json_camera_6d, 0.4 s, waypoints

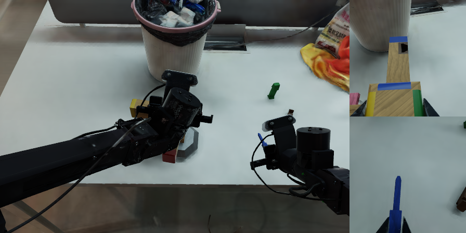R 249 87 720, -19 -15 97, 97 -19 16, 10. L 10 -34 674, 15 -41 90, 98 15 -10, 48. Camera 716, 2 -58 -81
{"right": {"position": [0.249, 0.087, 0.720], "rotation": [-0.165, -0.970, -0.179, 0.968, -0.195, 0.160], "gripper": 0.010}, "left": {"position": [0.010, -0.034, 0.674], "rotation": [0.097, -0.901, -0.423, 0.984, 0.152, -0.097], "gripper": 0.048}}

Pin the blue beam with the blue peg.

{"right": {"position": [0.189, 0.067, 0.705], "rotation": [-0.243, -0.951, -0.189, 0.933, -0.283, 0.224], "gripper": 0.000}, "left": {"position": [0.009, -0.035, 0.675], "rotation": [0.192, -0.876, -0.443, 0.934, 0.302, -0.193], "gripper": 0.034}}
